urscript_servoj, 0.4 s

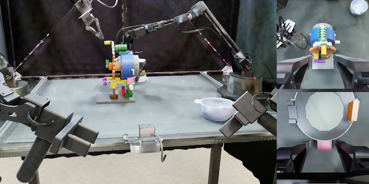R joints -29 41 -24 -4 72 -90, 265 -12 36, 6 -3 -100, -46 -89 0, 55. L joints 15 -23 23 -11 56 18, 65 123 262, 0 -58 -81, -100 -1 0, 44. Camera -1022 106 369, 95 -11 -30, -12 -99 0
servoj([-0.5000, 0.7180, -0.4110, -0.0649, 1.2564, -1.5674]) # right
rq_move(26) # right
servoj([0.2674, -0.4058, 0.4002, -0.1891, 0.9808, 0.3061]) # left
rq_move(71) # left

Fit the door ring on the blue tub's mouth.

servoj([-0.5018, 0.7235, -0.4153, -0.0656, 1.2632, -1.5633]) # right
rq_move(25) # right
rq_move(70) # left
